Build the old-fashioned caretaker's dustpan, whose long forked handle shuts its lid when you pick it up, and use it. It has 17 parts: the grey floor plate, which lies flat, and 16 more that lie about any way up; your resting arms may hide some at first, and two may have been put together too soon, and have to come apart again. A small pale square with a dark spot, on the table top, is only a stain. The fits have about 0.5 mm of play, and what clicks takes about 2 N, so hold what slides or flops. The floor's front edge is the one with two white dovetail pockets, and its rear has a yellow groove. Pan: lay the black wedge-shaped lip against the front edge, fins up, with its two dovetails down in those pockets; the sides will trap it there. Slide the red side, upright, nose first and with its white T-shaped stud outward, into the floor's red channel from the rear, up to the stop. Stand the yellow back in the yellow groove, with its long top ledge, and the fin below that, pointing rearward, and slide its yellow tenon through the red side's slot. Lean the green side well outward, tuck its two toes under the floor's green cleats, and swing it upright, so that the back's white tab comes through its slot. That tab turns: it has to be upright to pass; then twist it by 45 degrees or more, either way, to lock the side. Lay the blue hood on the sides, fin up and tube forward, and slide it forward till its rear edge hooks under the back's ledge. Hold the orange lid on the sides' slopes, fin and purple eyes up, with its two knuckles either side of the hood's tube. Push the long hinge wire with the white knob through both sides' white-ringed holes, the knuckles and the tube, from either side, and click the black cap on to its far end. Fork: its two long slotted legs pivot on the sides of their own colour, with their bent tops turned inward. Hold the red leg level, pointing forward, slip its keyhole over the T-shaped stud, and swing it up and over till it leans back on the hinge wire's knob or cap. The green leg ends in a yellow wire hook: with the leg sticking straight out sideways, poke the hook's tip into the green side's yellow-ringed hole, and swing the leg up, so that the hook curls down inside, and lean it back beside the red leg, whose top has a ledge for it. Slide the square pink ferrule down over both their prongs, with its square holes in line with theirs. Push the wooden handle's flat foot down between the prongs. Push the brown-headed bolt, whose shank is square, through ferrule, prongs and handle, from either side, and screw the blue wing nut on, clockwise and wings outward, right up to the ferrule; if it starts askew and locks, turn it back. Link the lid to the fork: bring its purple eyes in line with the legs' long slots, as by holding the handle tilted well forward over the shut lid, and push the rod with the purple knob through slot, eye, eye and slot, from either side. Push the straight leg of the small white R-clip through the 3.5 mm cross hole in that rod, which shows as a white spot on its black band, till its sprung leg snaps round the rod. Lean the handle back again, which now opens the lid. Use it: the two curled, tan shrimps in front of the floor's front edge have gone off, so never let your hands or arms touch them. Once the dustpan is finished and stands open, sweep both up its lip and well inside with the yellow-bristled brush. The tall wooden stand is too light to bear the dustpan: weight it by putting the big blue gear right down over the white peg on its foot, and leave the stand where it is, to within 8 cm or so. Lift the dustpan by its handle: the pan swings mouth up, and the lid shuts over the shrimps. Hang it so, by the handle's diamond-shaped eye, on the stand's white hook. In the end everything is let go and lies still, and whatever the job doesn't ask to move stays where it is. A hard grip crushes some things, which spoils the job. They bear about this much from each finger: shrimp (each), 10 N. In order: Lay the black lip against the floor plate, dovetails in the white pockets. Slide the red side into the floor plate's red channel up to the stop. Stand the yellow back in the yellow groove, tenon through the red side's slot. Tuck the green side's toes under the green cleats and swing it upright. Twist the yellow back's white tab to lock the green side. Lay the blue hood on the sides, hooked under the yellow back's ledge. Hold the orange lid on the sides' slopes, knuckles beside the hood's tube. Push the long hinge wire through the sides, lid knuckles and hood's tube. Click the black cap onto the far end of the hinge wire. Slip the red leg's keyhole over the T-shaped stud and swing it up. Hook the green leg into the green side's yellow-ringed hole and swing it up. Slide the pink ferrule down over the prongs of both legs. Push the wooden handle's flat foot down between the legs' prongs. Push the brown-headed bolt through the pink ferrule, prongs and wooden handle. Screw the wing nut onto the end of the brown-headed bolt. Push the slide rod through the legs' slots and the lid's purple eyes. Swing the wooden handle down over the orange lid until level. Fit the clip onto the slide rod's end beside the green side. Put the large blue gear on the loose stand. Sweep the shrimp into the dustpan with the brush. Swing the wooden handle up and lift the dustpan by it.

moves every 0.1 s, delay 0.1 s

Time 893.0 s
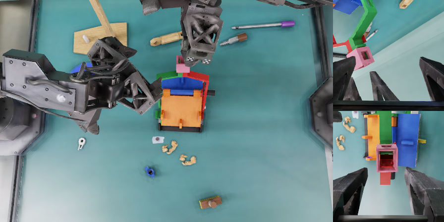C577 R507638315475593475503527596042 L483636307532579551430483570070

L495516511487481494468
L496515511487481494468
L496515511488481494480
L496515510488481494500
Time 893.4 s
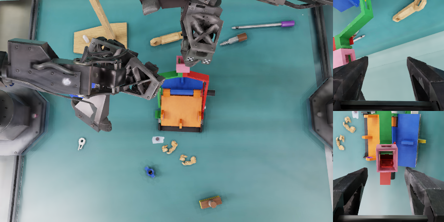C577 R507638315475593475503527596042 L482640311529584546416499554040

L496515509488481494500
L496515509488481494500
L496514510488481494500
L496514510488481494500
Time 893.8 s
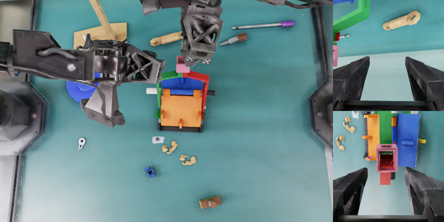C577 R507638315475593475503527596042 L481643315526588540406514530038

L496514509488480494500
L497515509488480495500
L498515508488480495500
L498514509488480494500
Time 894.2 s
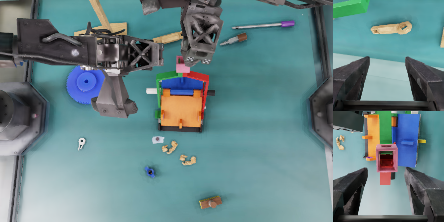C577 R507638315475593475503527596042 L480646319524590535403523508038

L498514509488480494500
L498515509488480494500
L499515509488479494500
L499515509488479495500
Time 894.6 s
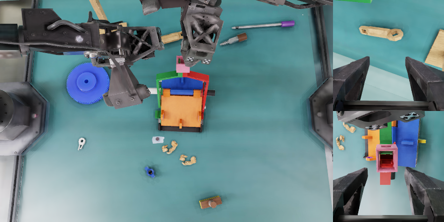C577 R507638315475593475503527596042 L480650323523593529406529482038

L499515509488479495500
L499515509488479495500
L500514509488480494500
L500514510488479494500
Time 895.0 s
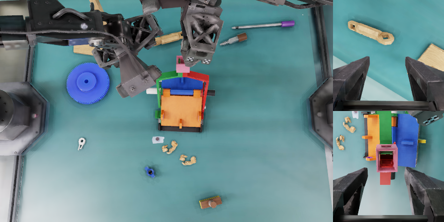C577 R507638315475593475503527596042 L479654327523595522417531453038

L500515510488479495500
L501515510488479495500
L502514510488479495500
L502513511489479494500
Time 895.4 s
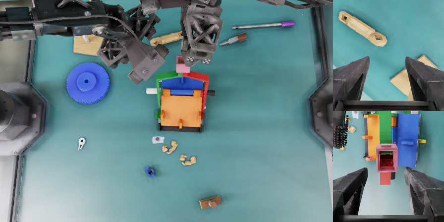C577 R507638315475593475503527596042 L479659332524596516433528431038

L503513511489478494500
L504514511489478494500
L506517511488479494500
L509518512488479494500
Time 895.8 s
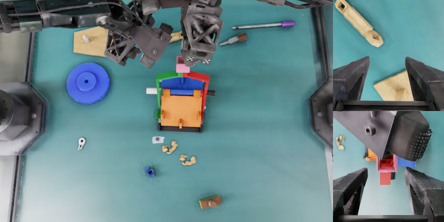C577 R507638315475593475503527596042 L480664336526596511454522414038

L512520513488478495500
L515521513488478494500
L518522514489479494500
L519521514489479494500
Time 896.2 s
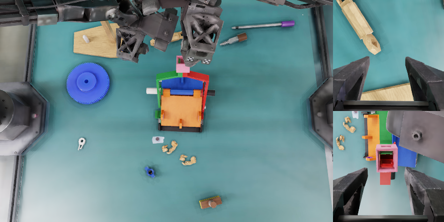C577 R507638315475593475503527596042 L482671340528596505475513404038

L515512510493485495500
L514506511495484494500
L516504512496482493500
L513502511498486494500
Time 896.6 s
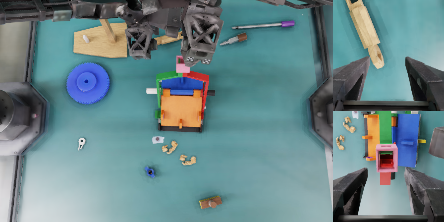C577 R507638315475593475503527596042 L486678344532595504497505400038

L512501511498487494500
L512500511498486494500
L512499511497485494500
L509498509498490495500
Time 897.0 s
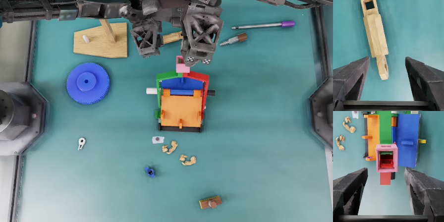C577 R507638315475593475503527596042 L488679347535593507511503401038

L509498507499491495500
L509497507499490495500
L509499508498489495500
L509499509498489495500
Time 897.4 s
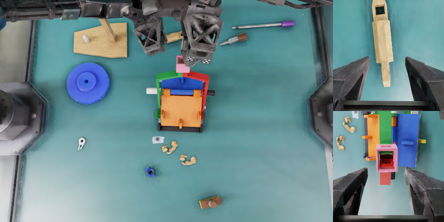C577 R507638315475593475503527596042 L490680349538592509523500403038

L509498508498491496500
L507497506499494497500
L506495504500497497500
L505495503500498497500
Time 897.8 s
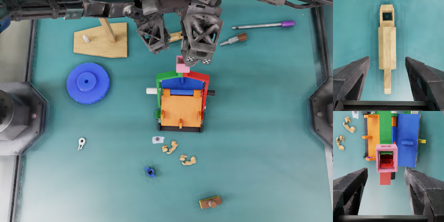C577 R507638315475593475503527596042 L491681351539592510529499404038

L504495502500498497500
L504495502
L503496502
L502496502
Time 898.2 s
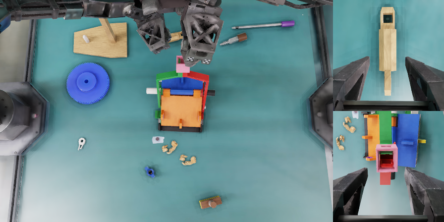C577 R507638315475593475503527596042 L492680351540591511529498404038

L502496501
L502497501
L501497501
L501497501
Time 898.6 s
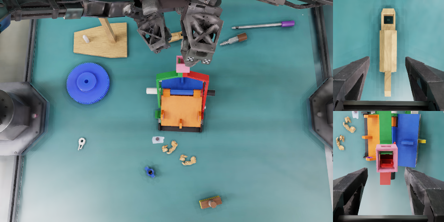C577 R507638315475593475503527596042 L492680351541591511531498405038

L501498500
L501498500
L501498501
hold
L501498500
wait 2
L504506501
L507512501500500501500
L505515500
L504520499
L504520498
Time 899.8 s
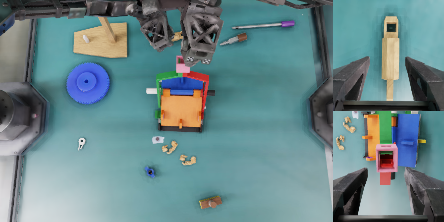C577 R507638315475593475503527596042 L494681353542590512531498405038

L504519498
L503518498
L503516497
L503515496
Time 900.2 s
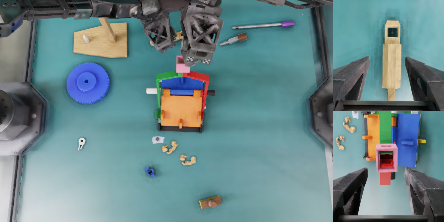C577 R507638315475593475503527596042 L495684353541590512532498405038

L503516496
L503516496
L503515495
L502513495
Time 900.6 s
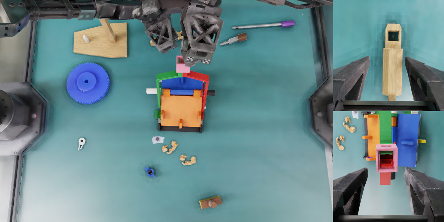C577 R507638315475593475503527596042 L496687354541590512532498405038

L500511495
L500509495
L500509494
L500509494499502502500
L500509494499502502500
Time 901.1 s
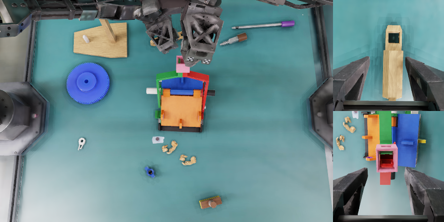C577 R507638315475593475503527596042 L496687354541590512532498405038

L500507495
L500504497
L499503499
hold
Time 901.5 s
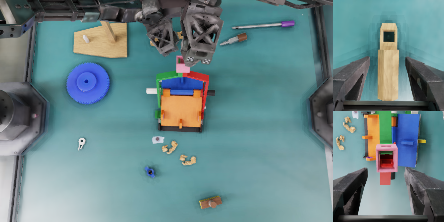C577 R507638315475593475503527596042 L496689353540591511531498405038

hold
hold
hold
L500500500500500500462
L500500500500500500462
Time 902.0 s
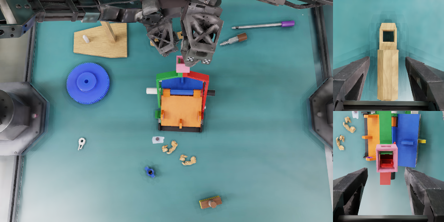C577 R507638315475593475503527596042 L496690353540591511531498405024

L500500500500500500477
L499500500500500500480
L500500500500500500480
L499500500500500500480
L500492500
L500483500
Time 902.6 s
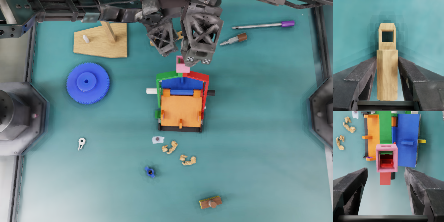C577 R507638315475593475503527596042 L496690352540591511530498405021

L500475501
L502466502
L503471502
L504480502
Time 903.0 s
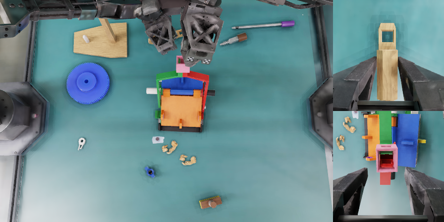C577 R507638315475593475503527596042 L496685352538592510530498405021

L503487501
L503488501
L504488501
L504488501
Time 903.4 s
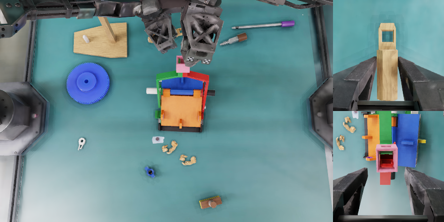C577 R507638315475593475503527596042 L496684352538592510530498405021

L503491502
L501495501
L500498501
hold
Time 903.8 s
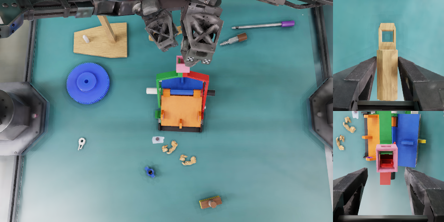C577 R507638315475593475503527596042 L496681352540591511530498405021

hold
hold
R507496507 L501496498496494498490
R515491515 L502493495493488496490
R524487522 L502490494492486496490
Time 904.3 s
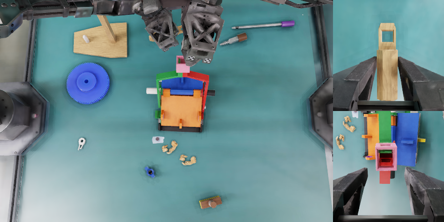C577 R508638316475593475503527596042 L497680352541591510534495406021

R530486525 L502491493492487496490
R529488521 L501494492492489497490
R529488519 L502493492491487496490
R529489517 L502491490489485496490
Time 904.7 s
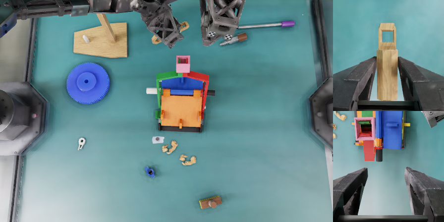C577 R518632325474593476504526596042 L498676351545589509551482416021

R520494510 L502490490488484495490
R510499505 L502490489488484496490
R503503499 L501490489488483496490
R501504497 L501490488488484496490
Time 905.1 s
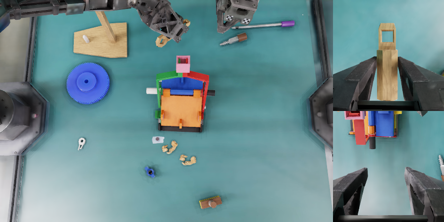C577 R523629329474593476504526596042 L499672348549587507565469431021

R500503497 L500491488487484496490
R501503497 L500492489487484497490
R501502497 L500492489486484497490
R500502498 L501490488486485496490
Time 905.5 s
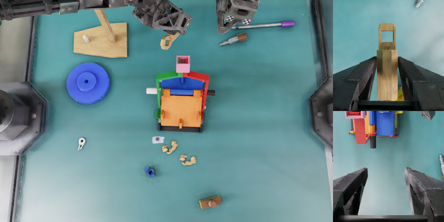C577 R523630329474593475504527596042 L500667346553585505576456452021

L500491488486485497490
L500492488486485497490
L500492488486485497490
L500492488486486497490
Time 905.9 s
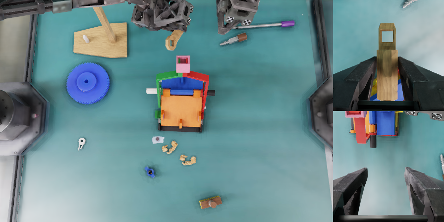C577 R523630328474593475504527596042 L501661343557582502580445477021

L500491488485486497490
L500492488485486498490
L499492489485486498490
L500492488485486498490
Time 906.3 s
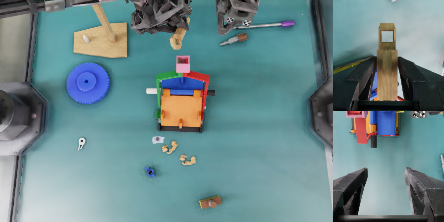C577 R523630328475593475503527596042 L502656339562579500579439504021

L499491488484486498490
L500492488484486498490
L500492488484487498490
L500492488484487498490
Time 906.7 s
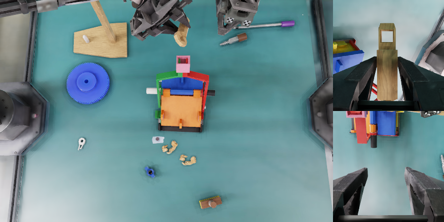C577 R523630328475593475503527596042 L503650336566575497572438531021

L499493488483487499490
L499492488483487499490
L499492488483488499490
L500492488483488499490
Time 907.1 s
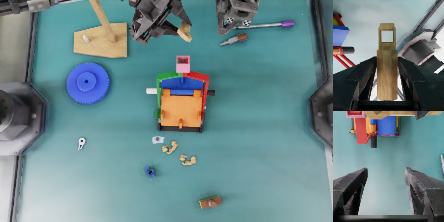C577 R523630328475593475503527596042 L503644333569572495562444555021

L499493488482488499490
L499494487482489499490
L499494488481489499490
L500493488481489500490
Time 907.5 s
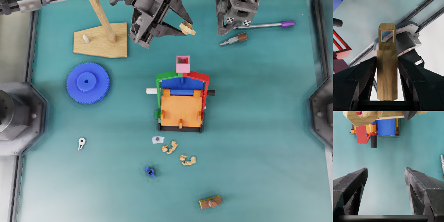C577 R523630328475593475503527596042 L504638329573568491549456575021

L499493488481488500490
L499494488481489500490
L499494487481490500490
L499495488481490500490
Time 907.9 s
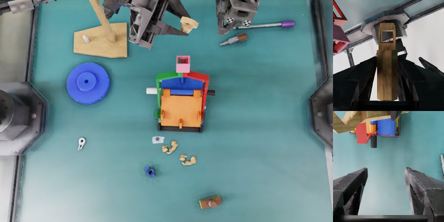C577 R523630328475593475503527596042 L504632326577563488536474590021

L499495488480490500490
L499496488480490500490
L499498488480490501490
L499499489481491501490
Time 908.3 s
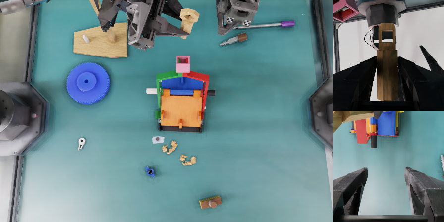C577 R523630328475593475503527596042 L504626322580558485521497598021

L499503492486494501490
L499507492485494502490
L499508491483492502490
L499509493486494502490
